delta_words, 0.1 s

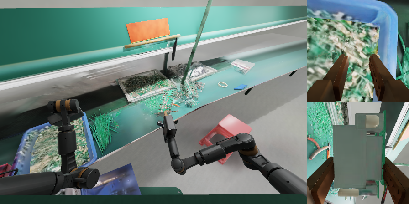R 74 507 419, -11 1 99, 0 -100 1, 39. L -521 558 418, -34 86 39, 76 1 65, 20. Base. Camera 661, 0 69 73, 100 0 0

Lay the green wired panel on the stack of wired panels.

R right 0 tipaway 0 close 39 L tipaway 0 close 1 B502499512
